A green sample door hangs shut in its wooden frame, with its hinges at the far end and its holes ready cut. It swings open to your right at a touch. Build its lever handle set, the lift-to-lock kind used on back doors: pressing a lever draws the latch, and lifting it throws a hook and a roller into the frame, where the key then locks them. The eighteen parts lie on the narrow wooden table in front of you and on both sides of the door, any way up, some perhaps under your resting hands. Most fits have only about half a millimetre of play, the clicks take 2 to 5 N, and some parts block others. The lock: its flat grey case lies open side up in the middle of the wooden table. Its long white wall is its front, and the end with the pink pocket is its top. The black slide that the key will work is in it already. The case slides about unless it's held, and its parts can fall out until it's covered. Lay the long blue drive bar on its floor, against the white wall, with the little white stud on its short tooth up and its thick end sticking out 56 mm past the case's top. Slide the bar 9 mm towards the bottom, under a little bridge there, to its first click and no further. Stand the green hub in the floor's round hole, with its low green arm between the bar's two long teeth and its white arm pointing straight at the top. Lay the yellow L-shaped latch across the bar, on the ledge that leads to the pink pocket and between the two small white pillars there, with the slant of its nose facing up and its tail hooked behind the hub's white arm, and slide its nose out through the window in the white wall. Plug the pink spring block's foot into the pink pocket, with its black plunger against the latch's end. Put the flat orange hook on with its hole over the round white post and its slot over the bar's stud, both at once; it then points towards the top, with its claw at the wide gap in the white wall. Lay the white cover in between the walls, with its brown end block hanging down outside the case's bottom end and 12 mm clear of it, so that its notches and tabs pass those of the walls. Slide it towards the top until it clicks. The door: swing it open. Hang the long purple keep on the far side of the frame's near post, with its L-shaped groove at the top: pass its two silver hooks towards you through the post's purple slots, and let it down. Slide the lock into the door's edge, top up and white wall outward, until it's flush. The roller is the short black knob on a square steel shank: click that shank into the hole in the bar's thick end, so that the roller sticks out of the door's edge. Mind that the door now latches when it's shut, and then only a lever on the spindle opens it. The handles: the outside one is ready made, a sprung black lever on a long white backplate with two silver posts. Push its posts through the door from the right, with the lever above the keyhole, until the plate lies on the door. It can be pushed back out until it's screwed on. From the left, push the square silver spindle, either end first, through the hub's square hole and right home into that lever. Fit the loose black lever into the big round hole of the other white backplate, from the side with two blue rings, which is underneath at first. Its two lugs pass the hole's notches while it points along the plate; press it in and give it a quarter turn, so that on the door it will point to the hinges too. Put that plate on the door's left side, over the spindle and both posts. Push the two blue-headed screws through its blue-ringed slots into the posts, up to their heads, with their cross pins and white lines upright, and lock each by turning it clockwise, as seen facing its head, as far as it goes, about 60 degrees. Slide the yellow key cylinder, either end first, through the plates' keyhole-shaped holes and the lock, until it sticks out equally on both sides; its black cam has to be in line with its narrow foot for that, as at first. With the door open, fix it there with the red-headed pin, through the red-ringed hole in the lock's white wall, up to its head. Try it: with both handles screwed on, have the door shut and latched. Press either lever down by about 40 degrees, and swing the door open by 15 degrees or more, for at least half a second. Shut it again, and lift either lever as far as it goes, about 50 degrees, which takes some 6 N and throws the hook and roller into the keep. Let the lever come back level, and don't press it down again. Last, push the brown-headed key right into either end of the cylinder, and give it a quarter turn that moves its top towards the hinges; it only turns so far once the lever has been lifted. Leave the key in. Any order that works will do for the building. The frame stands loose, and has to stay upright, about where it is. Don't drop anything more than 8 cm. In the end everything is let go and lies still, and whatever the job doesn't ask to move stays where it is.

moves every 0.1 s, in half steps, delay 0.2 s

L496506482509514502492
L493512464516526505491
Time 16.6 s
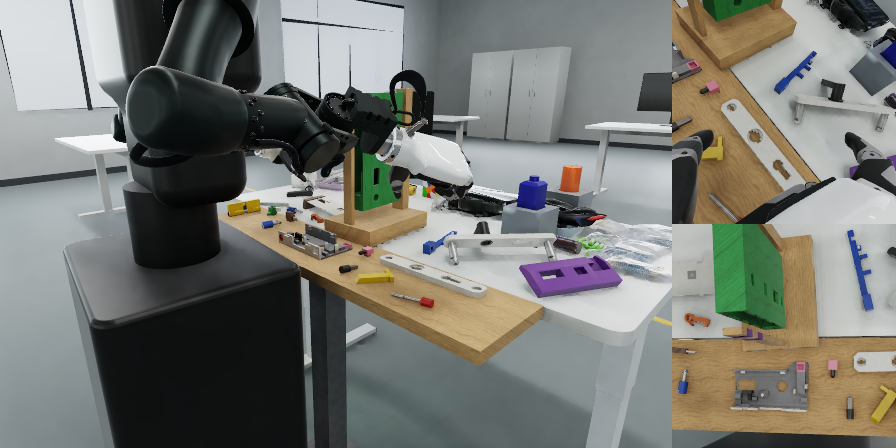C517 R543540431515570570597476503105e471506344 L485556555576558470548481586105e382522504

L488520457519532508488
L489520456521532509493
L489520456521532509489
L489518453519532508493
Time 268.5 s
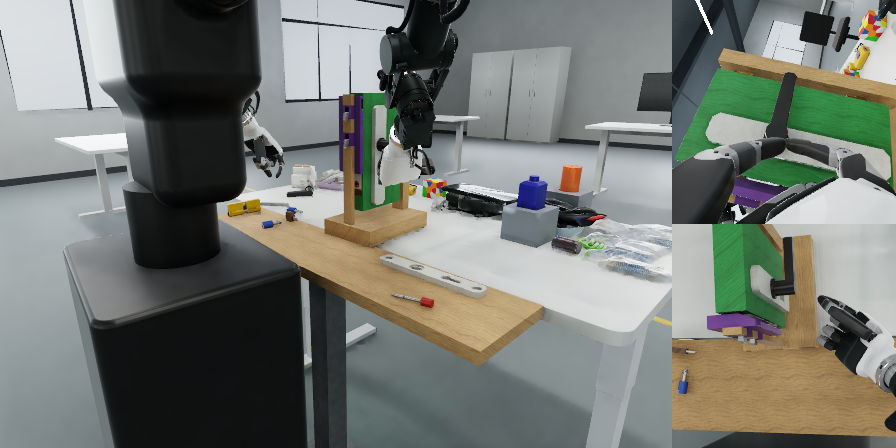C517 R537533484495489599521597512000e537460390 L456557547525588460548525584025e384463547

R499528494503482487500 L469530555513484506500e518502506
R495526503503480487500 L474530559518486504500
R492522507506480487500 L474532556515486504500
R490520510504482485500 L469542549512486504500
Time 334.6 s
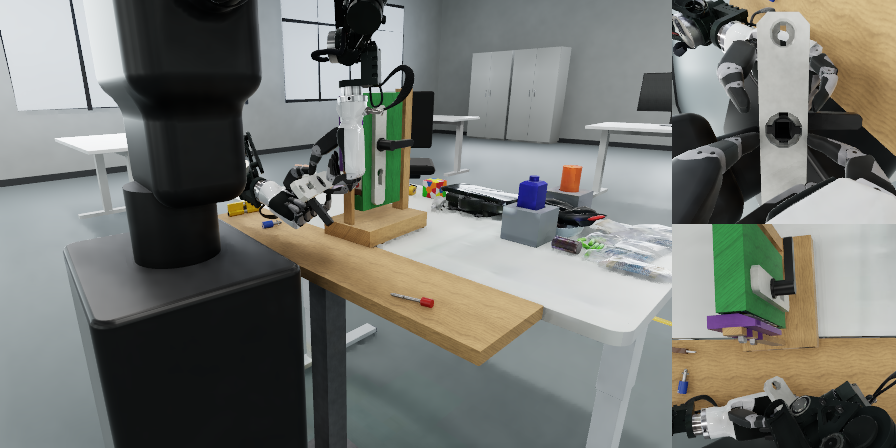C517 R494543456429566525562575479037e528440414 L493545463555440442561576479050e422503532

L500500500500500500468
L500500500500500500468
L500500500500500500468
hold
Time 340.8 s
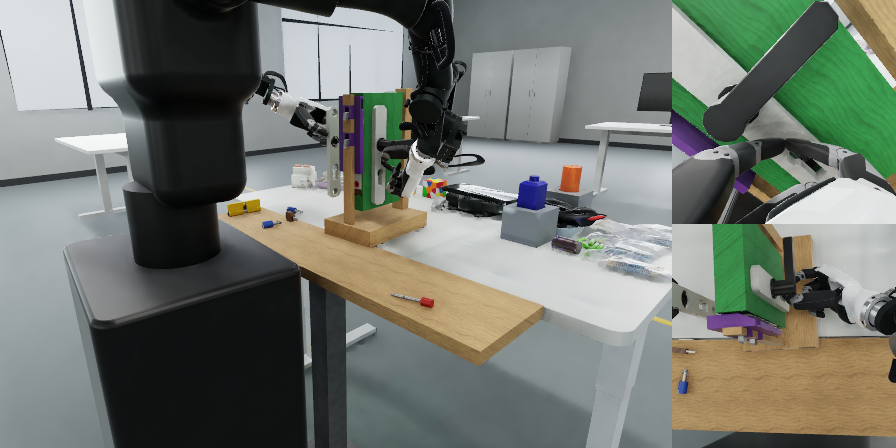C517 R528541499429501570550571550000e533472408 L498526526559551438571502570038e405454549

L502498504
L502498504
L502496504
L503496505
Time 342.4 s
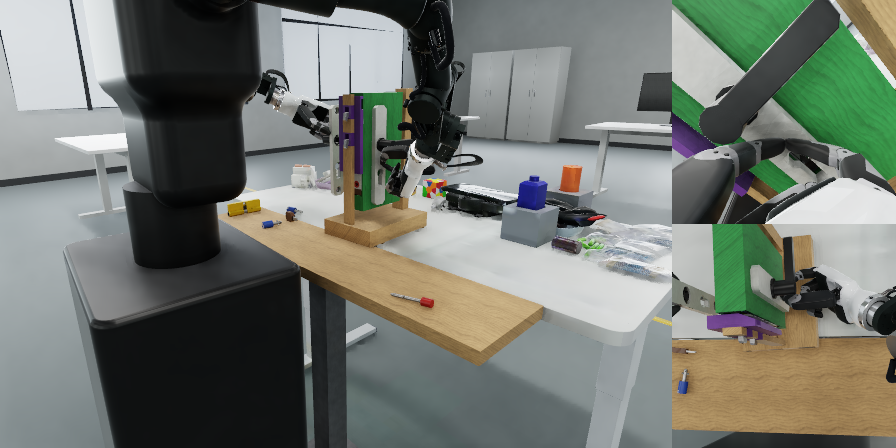C517 R527541500429501570550571550000e533472409 L500525527560551439571500571038e404456549

hold
hold
hold
hold
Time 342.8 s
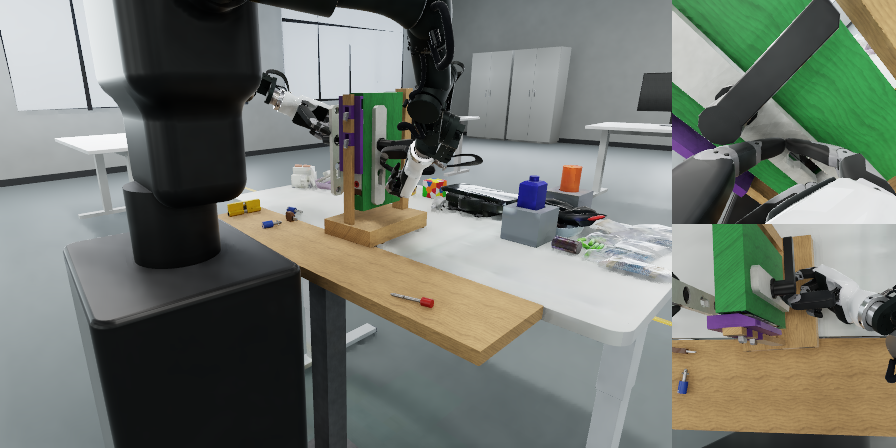C517 R527541500429501570550571550000e533472409 L500525527560551439571500571038e405456549

hold
R499500502
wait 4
L510500487
L519500479
L522498472
L517498478
L510498485
L509498489499500502490
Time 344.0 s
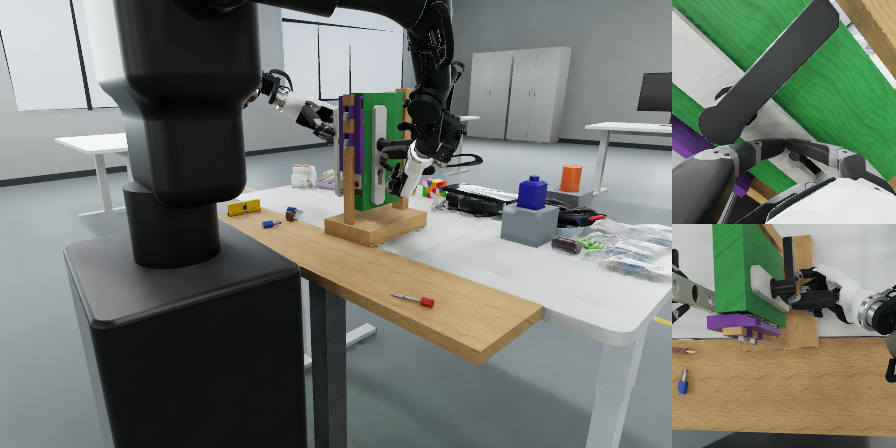C517 R527541500429501570550571550000e533472409 L503526524561552439571500571038e408457549

L510498487
L512496484e502516501
L511496486e499518502
L508500486
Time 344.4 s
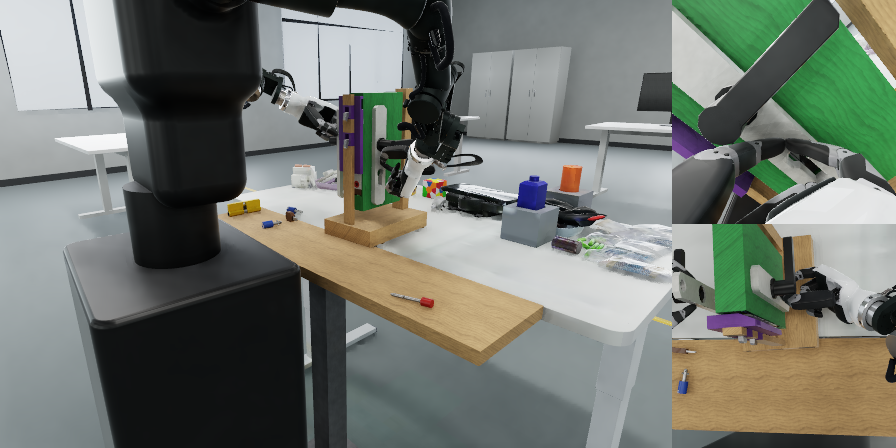C517 R527541500429501570550571550000e533472409 L505525522560552440570501571038e410457549

L507502488
L505500491
hold
hold
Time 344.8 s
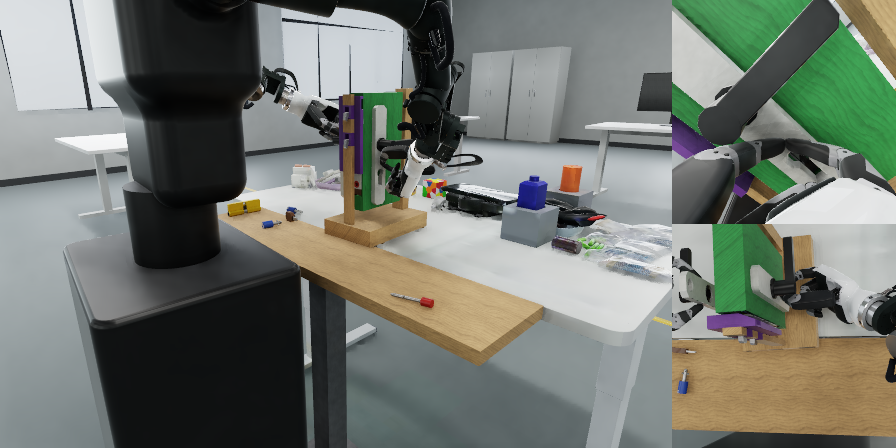C517 R527541500429501570550571550000e533472409 L506525520560552439571501571038e411459549

hold
Le483522502
Le466546504
Le458560502
L498504503e458566498
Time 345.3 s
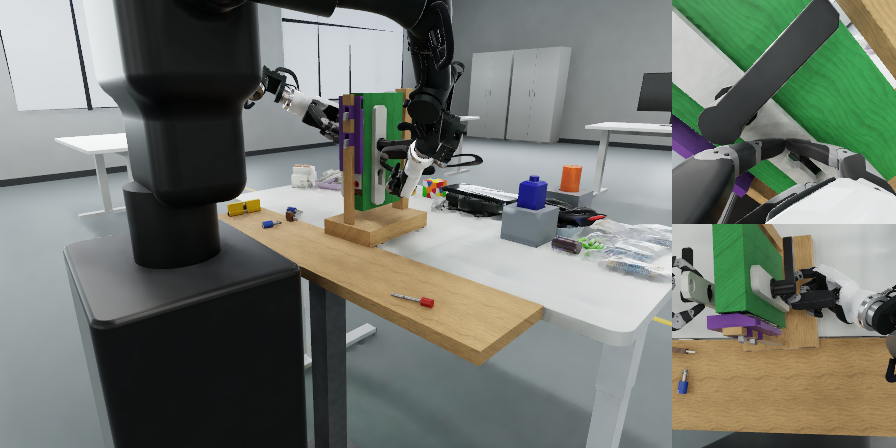C517 R527541500429501570550571550000e533472409 L507525519560552439571501570038e409462549

L494508508e455572493
L490514513503496505490e453578488
L490514515505496504490e463562489
L492508514
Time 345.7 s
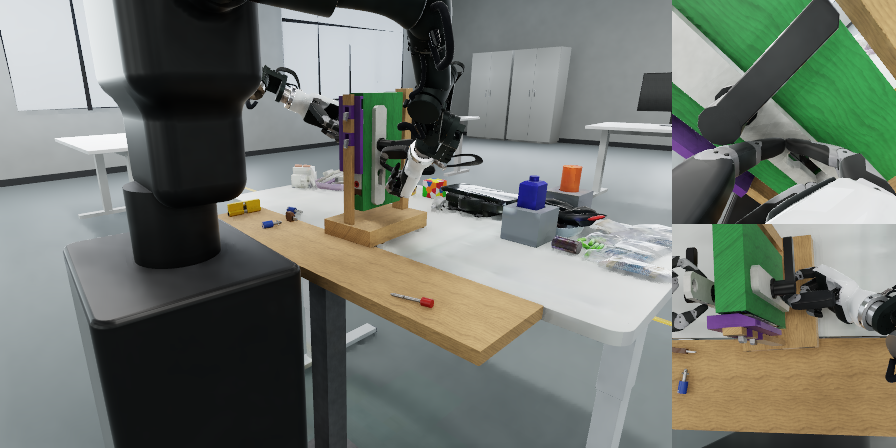C517 R527541500429501570550571550000e533472409 L508524517560550437572501570038e403472549

L493506515
L496502515
L498500509
L499496507
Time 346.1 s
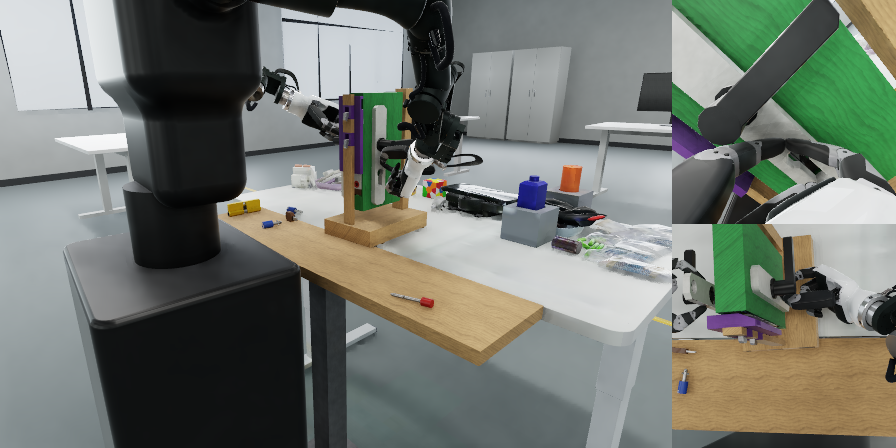C517 R527541500429501570550571550000e533472409 L507525518560551438571501570038e400477548

L502496504
hold
hold
hold
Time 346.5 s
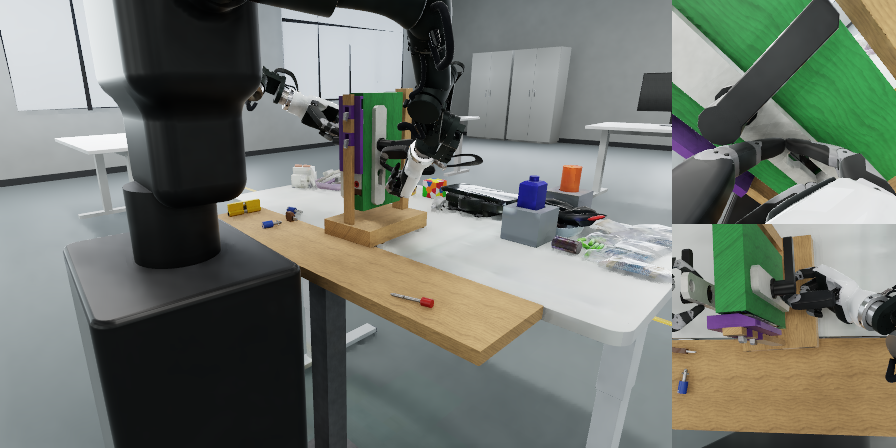C517 R527541500429501570550571550000e533472409 L506525519560552439571501571038e399479548

hold
L502500497
L506500492
L510500490
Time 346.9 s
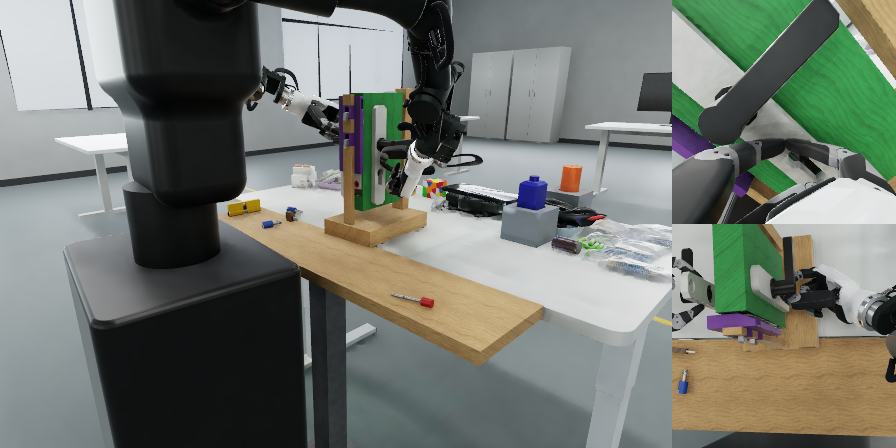C517 R527541500429501570550571550000e533472409 L507525519560552439571501571038e399479548

L509500492
L508498493
L509498492500498500490
L510496490
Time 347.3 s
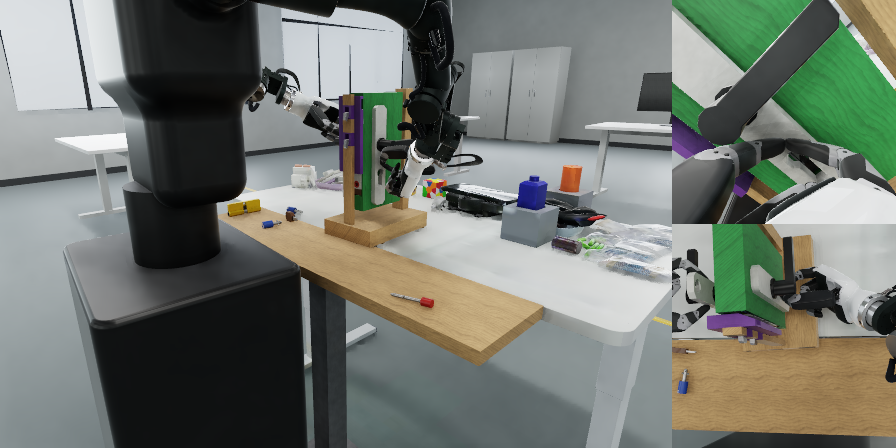C517 R527541500429501570550571550000e533472409 L508526517560552439571501571038e401480547

L509496492
L508496493
L508498493
L507496495
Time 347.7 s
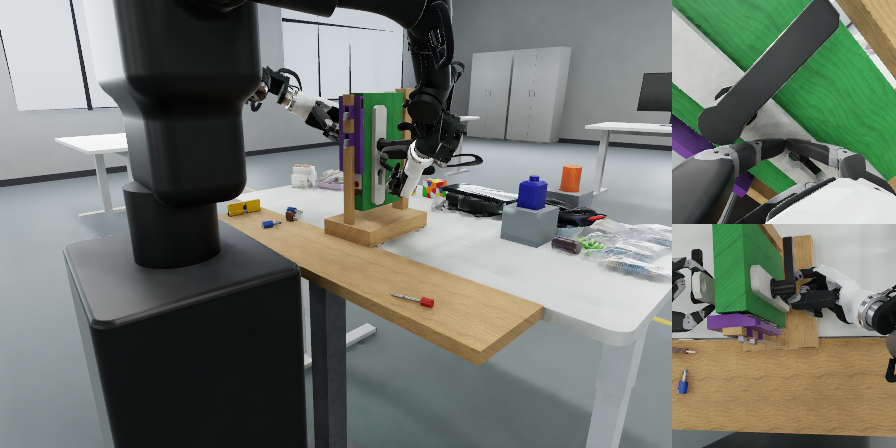C517 R527541500429501570550571550000e533472409 L509526516561552440570501571038e403481547

L505496497
L507496495
L508498493
L509498495
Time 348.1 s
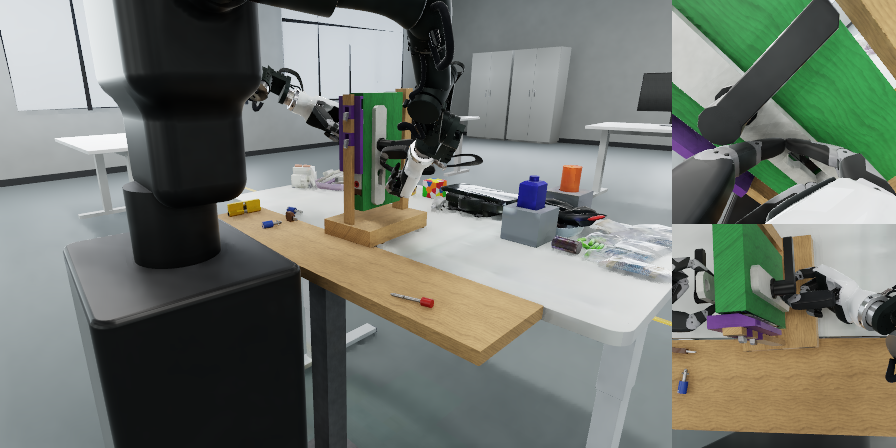C517 R527541500429501570550571550000e533472409 L510526515561552440570501571038e404481547

L508498496
L509496495
L508498493
L508498493
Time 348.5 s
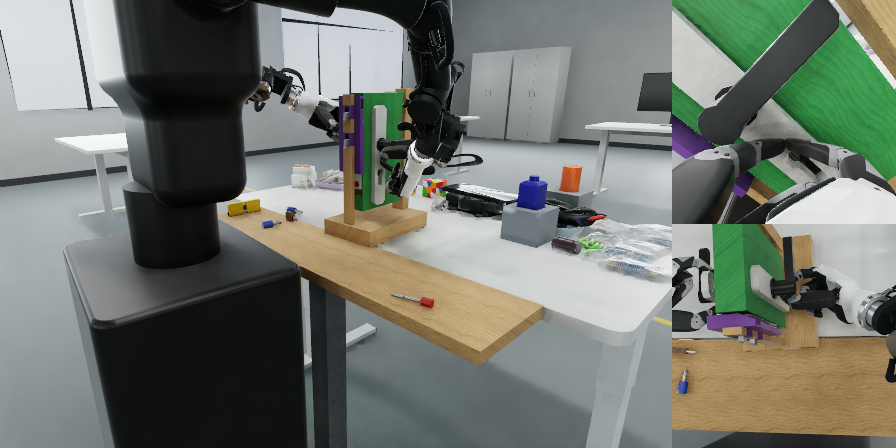C517 R527541500429501570550571550000e533472409 L512526514561552440570501571038e406482547

L508498493
L509496492
L508496493
L507498495
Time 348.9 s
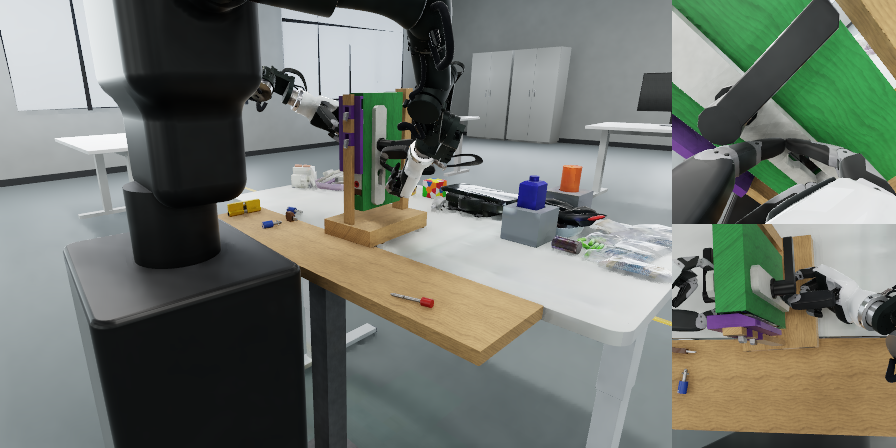C517 R527541500429501570550571550000e533472409 L513526512561552440570501571038e408482547

L505498497
L507498495
L507498495e514492501
L507496495e514492501
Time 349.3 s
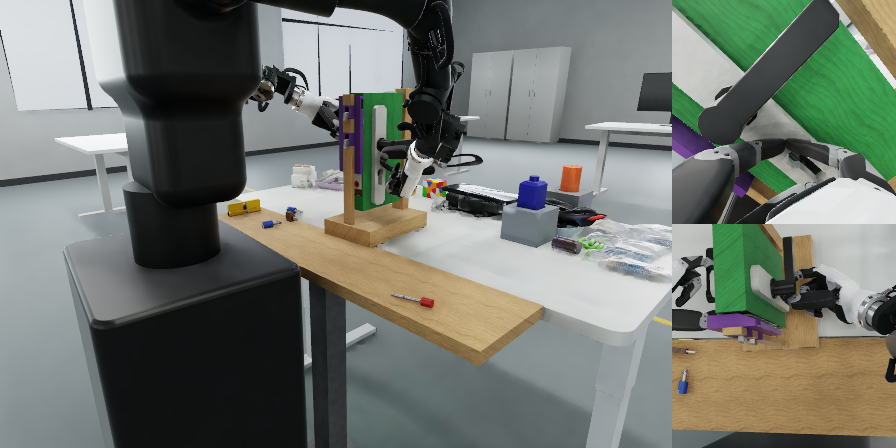C517 R527541500429501570550571550000e533472409 L514526511561552440570501571038e409483546

L506498492
L505498494
L503500492
L501500496
